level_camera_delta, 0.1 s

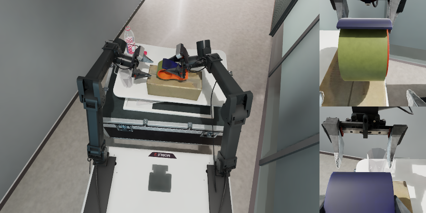R 55 690 614, -94 32 10, 10 0 99, 61. L -41 721 622, 94 33 -9, -9 -3 -100, 88. Camera 935, 1 88 48, 100 -1 0

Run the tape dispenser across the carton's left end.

R500500500500500500459 L526498499502501493500
